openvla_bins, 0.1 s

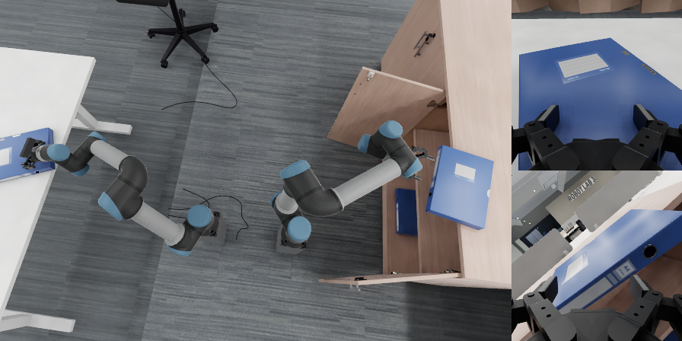R 729 -6 1307, 92 39 1, -37 87 34, 85. L -1113 -75 1488, -87 2 49, 16 -93 32, 85. Camera 2183, 0 -33 -94

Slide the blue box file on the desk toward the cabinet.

128 128 129 134 131 127 254 128 128 128 128 128 128 255
